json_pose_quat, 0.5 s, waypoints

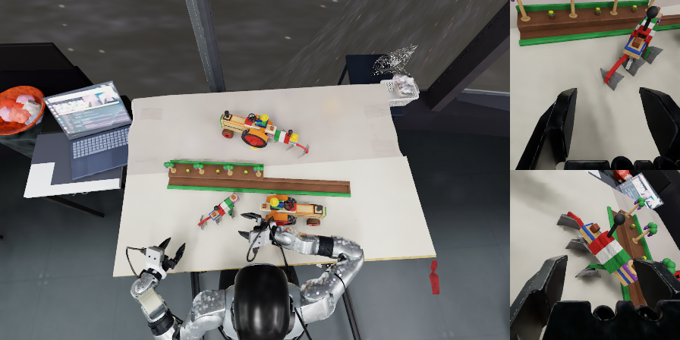R 238 60 130, 35 88 -32, 83 -13 54, 60. L 180 287 125, 82 -36 -45, -36 -93 9, 53. Camera 77 4 1031, 37 1 -93, -3 -100 -2
{"right": {"position": [0.238, 0.060, 0.130], "rotation": [0.169, -0.506, -0.637, -0.556], "gripper": 0.060}, "left": {"position": [0.180, 0.287, 0.125], "rotation": [0.136, 0.840, -0.134, 0.509], "gripper": 0.053}}

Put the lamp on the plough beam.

{"right": {"position": [0.238, 0.061, 0.130]}, "left": {"position": [0.124, 0.384, 0.048], "rotation": [-0.013, 0.833, 0.035, 0.553], "gripper": 0.054}}
